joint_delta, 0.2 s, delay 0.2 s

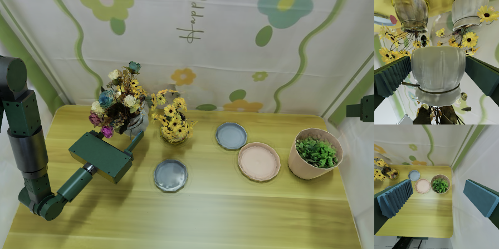R joints 92 113 -97 -109 36 -44 158, 386 -363 403, 56 2 -83, 4 -100 0, 86. L joints -29 93 96 -143 29 109 7, 470 183 154, 89 -45 -10, 46 89 2, 84. Camera 64 -17 818, 55 3 -84, 6 -100 0

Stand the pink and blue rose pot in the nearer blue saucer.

L511503586493669497509484
